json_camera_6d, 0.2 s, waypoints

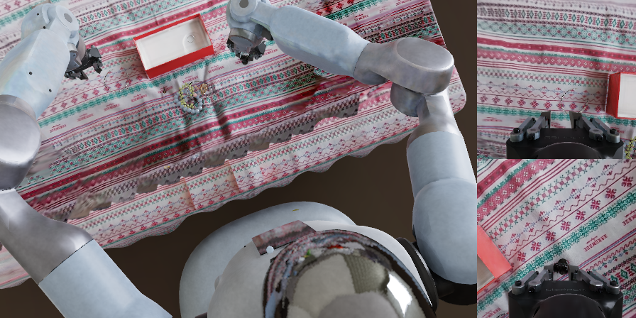R 17 -262 1335, -2 10 99, 96 29 -1, 22. L -346 -202 1227, -2 10 99, 90 -44 6, 29. Camera 1307, 0 -15 -99
{"right": {"position": [0.017, -0.262, 1.335], "rotation": [0.293, -0.950, 0.104, 0.956, 0.294, -0.008], "gripper": 0.022}, "left": {"position": [-0.346, -0.202, 1.227], "rotation": [-0.444, -0.892, 0.082, 0.896, -0.440, 0.060], "gripper": 0.029}}

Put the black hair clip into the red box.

{"right": {"position": [0.004, -0.274, 1.276], "rotation": [0.296, -0.949, 0.111, 0.955, 0.297, -0.007], "gripper": 0.000}, "left": {"position": [-0.347, -0.202, 1.227], "rotation": [-0.452, -0.888, 0.083, 0.892, -0.448, 0.063], "gripper": 0.030}}
